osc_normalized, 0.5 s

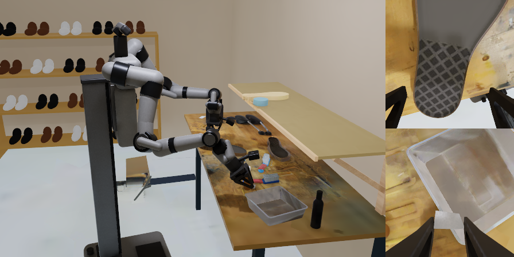R 446 -516 92, 60 -29 -74, -43 -90 1, 33. L 509 55 77, 1 0 -100, -53 -85 0, 89. Base. Camera -185 -1705 812, 29 89 -34, 95 -31 0

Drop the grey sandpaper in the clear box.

[0.251, -0.335, -0.081, 0.025, 0.061, -0.095, 1.00, 0.000, 0.000, 0.000, 0.000, 0.000, 0.000, -0.99, 0.000, 0.000, 0.000]
